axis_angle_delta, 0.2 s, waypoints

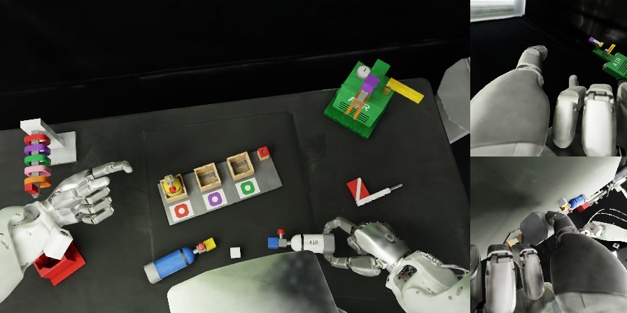R 259 -206 56, 15 67 -72, -97 22 0, 40, tips -55 -70 201, -52 -120 200, -27 -76 100, -7 -79 93, 14 -82 85. L 430 202 256, -12 -87 48, 47 -47 -75, 57, tips -52 63 198, -51 130 199, -26 77 98, -6 78 94, 16 80 88. Camera 170 25 1028, 32 -6 -94, -18 -98 0

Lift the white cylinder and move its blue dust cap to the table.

right position: 4.3 3.6 2.4; rotation: 0.89 -0.01 -0.45 10.0; gripper: 0.0; index: 0.0 0.0 0.0
left position: 0.0 0.0 0.0; gripper: 5.9; thumb: 0.0 0.0 0.0; index: 0.0 0.0 0.0
